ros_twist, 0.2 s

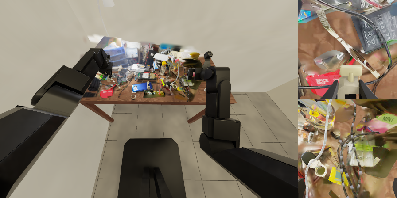R 611 -270 187, 71 0 -70, 0 -100 0, 99. L 686 320 108, 3 1 -100, -2 -100 -1, 22. Base. Camera 216 27 563, 50 0 -87, 0 -100 0

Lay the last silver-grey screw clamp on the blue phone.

right_twist: {linear: {x: -0.001, y: 0.000, z: -0.002}, angular: {x: 0.00, y: 0.00, z: 0.00}}
right_gripper: {position: 0.099}
left_twist: {linear: {x: -0.033, y: -0.323, z: -0.003}, angular: {x: -0.10, y: -0.06, z: 0.25}}
left_gripper: {position: 0.000}
cmd_vel: {linear: {x: 0.000, y: 0.000}, angular: {z: 0.00}}
